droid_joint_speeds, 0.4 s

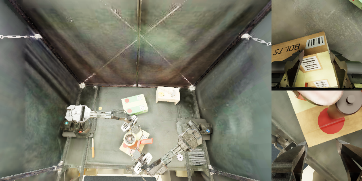R joints 38 29 -9 -26 68 93, -238 -27 78, 28 29 -92, 70 -72 -1, 52. L joints 4 12 15 -14 53 56, -5 42 90, -18 -19 -96, 71 -70 1, 54. Camera -175 8 1137, 44 0 -90, 2 -100 1

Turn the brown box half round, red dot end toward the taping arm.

[-0.02, -0.41, 0.67, -0.03, -0.52, -0.55, 0.06, -0.18, -0.26, 0.35, 0.21, -0.22, -0.96, 0.01]
